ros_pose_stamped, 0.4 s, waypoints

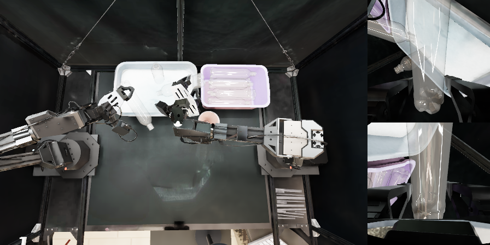R 267 -50 227, 86 -22 -47, 51 47 72, 50. L 229 194 211, 57 -47 -67, -25 68 -69, 50. Camera -2 0 857, 18 -3 -98, 0 -100 3
right_pose: {position: {x: 0.2667, y: -0.0499, z: 0.2274}, orientation: {x: 0.485, y: 0.706, z: 0.176, w: 0.485}}
right_gripper: {position: 0.0497}
left_pose: {position: {x: 0.2285, y: 0.1945, z: 0.2105}, orientation: {x: -0.229, y: 0.885, z: -0.328, w: 0.239}}
left_gripper: {position: 0.0505}

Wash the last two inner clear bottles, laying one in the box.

right_pose: {position: {x: 0.3408, y: -0.0419, z: 0.2391}, orientation: {x: 0.259, y: 0.836, z: 0.034, w: 0.482}}
right_gripper: {position: 0.0254}
left_pose: {position: {x: 0.3486, y: 0.2311, z: 0.2210}, orientation: {x: -0.188, y: 0.887, z: -0.141, w: 0.396}}
left_gripper: {position: 0.0251}
